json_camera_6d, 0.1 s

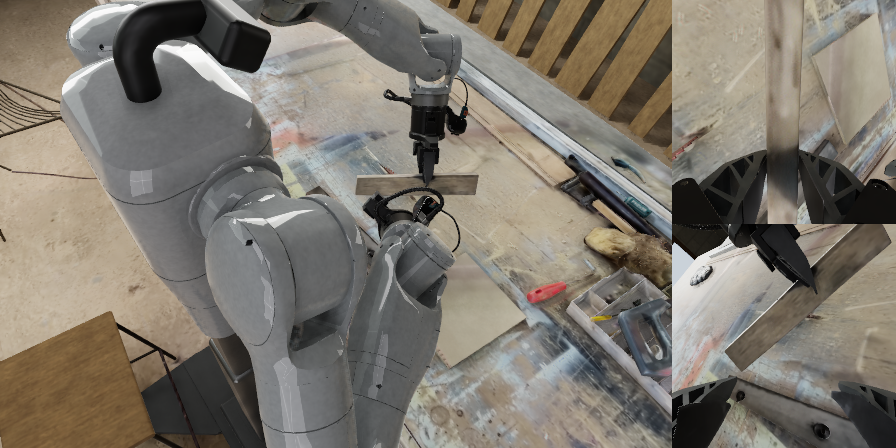R 107 -13 890, 2 -29 96, 74 65 18, 78. L 186 -92 993, 1 93 37, 1 37 -93, 20. Camera 840, 1 -61 -79
{"right": {"position": [0.107, -0.013, 0.890], "rotation": [0.674, -0.704, -0.226, 0.739, 0.648, 0.185], "gripper": 0.078}, "left": {"position": [0.186, -0.092, 0.993], "rotation": [1.000, -0.009, 0.005, 0.008, 0.372, -0.928], "gripper": 0.020}}

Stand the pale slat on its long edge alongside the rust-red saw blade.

{"right": {"position": [0.104, -0.011, 0.897], "rotation": [0.518, -0.837, -0.176, 0.852, 0.489, 0.185], "gripper": 0.079}, "left": {"position": [0.194, -0.111, 1.013], "rotation": [0.986, 0.130, -0.102, -0.151, 0.462, -0.874], "gripper": 0.000}}
